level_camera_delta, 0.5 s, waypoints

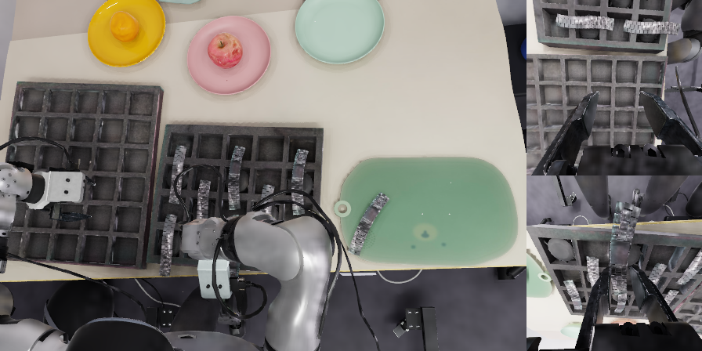R -182 786 50, 5 100 -2, -100 5 1, 26. L -454 741 138, 34 94 -2, -2 -1 -100, 58. Camera 867, -15 96 22, 99 16 0

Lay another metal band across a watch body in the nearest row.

R487514499501507500482 L501500500500500498501
